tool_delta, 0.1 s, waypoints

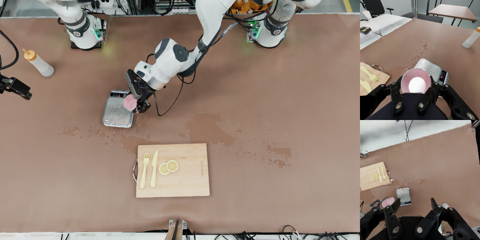R -522 597 300, -3 100 -2, -97 -2 23, 85. L -237 886 390, -65 71 -26, -42 -5 91, 75. Camera 1036, -2 94 33, 100 2 0

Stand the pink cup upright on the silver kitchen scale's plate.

L541534559510504498459
